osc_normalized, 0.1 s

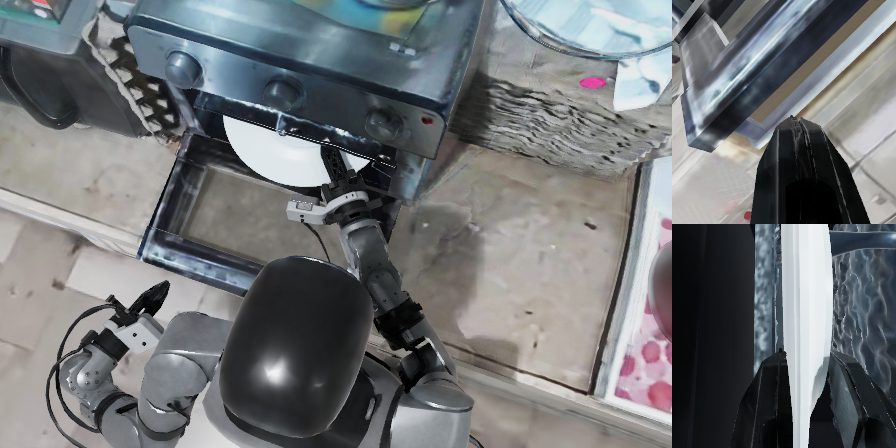R 340 100 111, 78 63 -2, 2 0 100, 22. L 72 284 -3, 93 -25 -27, -36 -71 -61, 0. Camera -3 -33 950, 27 9 -96, 32 -95 0

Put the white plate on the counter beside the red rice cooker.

[0.000, 0.000, 0.000, 0.000, 0.000, 0.000, 1.00, 0.000, 0.000, 0.000, 0.000, 0.000, 0.000, 1.00]
